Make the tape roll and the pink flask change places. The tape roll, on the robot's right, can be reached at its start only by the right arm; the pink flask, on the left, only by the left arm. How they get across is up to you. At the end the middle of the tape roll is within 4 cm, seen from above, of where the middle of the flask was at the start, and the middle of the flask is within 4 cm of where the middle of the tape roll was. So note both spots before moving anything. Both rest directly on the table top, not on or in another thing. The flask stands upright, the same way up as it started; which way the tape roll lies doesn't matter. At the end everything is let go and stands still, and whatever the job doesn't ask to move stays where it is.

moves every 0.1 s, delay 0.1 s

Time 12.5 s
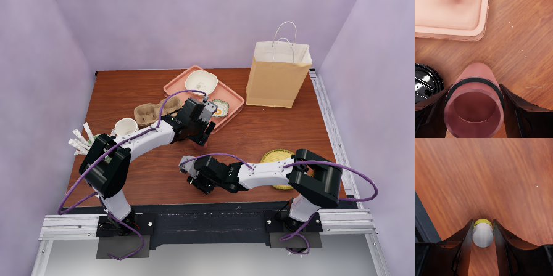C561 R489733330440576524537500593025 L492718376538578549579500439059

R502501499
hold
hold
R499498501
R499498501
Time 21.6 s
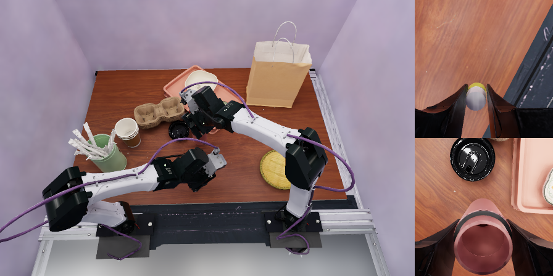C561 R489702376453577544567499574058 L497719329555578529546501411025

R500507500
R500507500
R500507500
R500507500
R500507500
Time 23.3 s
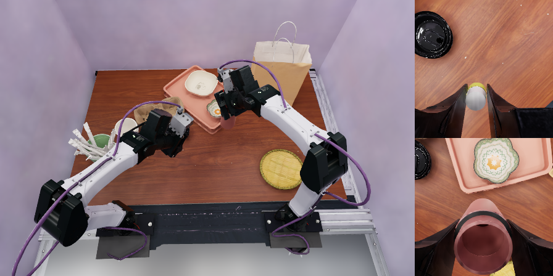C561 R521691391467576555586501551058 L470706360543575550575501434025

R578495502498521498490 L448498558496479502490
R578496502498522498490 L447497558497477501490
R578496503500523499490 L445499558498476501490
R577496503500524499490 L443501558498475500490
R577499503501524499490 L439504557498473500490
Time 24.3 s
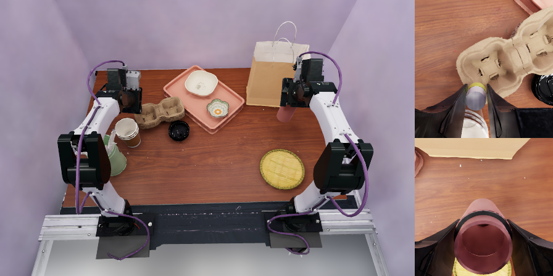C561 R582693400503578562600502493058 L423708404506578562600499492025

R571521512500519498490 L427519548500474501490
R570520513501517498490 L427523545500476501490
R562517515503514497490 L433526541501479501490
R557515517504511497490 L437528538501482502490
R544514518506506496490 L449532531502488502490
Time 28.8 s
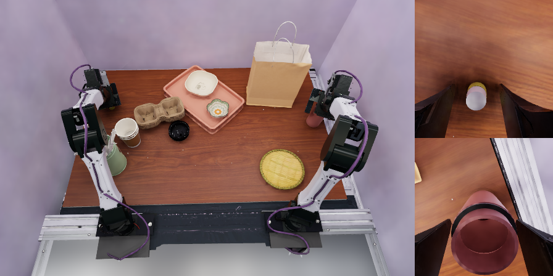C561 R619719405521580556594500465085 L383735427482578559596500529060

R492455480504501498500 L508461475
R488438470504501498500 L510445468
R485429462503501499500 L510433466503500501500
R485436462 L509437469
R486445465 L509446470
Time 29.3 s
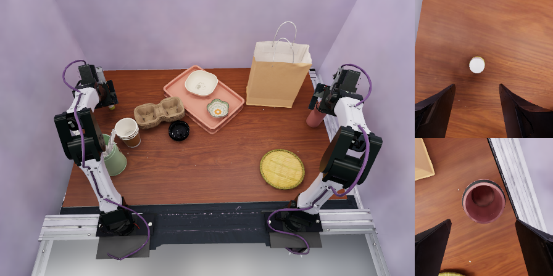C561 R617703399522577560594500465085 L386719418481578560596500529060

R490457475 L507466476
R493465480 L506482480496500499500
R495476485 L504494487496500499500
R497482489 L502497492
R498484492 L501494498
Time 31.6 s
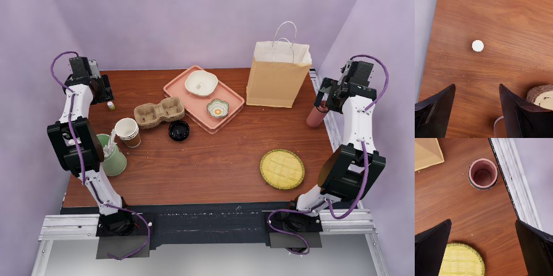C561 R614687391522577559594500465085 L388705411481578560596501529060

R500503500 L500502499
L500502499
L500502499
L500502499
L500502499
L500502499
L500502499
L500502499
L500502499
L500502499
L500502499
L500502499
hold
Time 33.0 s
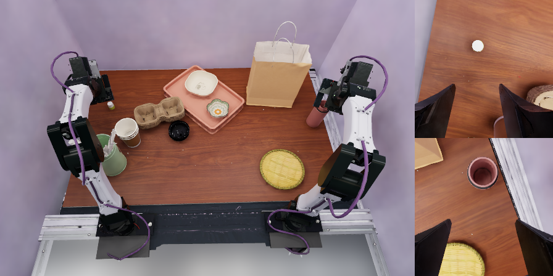C561 R614688391522578559594500465085 L388705411481578560596501529060

done
